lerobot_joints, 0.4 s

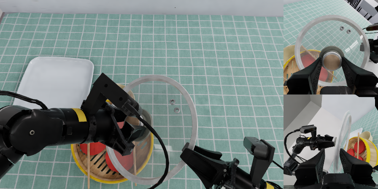R joints 28 70 -10 -32 -67 76, 202 -60 247, 54 84 8, 49 -23 -84, 37. L joints -32 75 -63 -31 46 25, 262 55 240, 33 -63 -70, -71 -65 26, 48. Camera 86 29 683, 48 1 -88, 2 -100 0
{"right_j1.pos": 28.0, "right_j2.pos": 69.7, "right_j3.pos": -9.8, "right_j4.pos": -32.4, "right_j5.pos": -66.7, "right_j6.pos": 75.6, "right_grip.pos": 37, "left_j1.pos": -32.2, "left_j2.pos": 75.2, "left_j3.pos": -62.9, "left_j4.pos": -31.0, "left_j5.pos": 46.2, "left_j6.pos": 25.2, "left_grip.pos": 48}

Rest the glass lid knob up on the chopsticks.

{"right_j1.pos": 22.3, "right_j2.pos": 66.1, "right_j3.pos": -6.0, "right_j4.pos": -39.2, "right_j5.pos": -67.3, "right_j6.pos": 79.8, "right_grip.pos": 36, "left_j1.pos": -31.6, "left_j2.pos": 75.3, "left_j3.pos": -63.4, "left_j4.pos": -31.0, "left_j5.pos": 45.6, "left_j6.pos": 24.5, "left_grip.pos": 3}
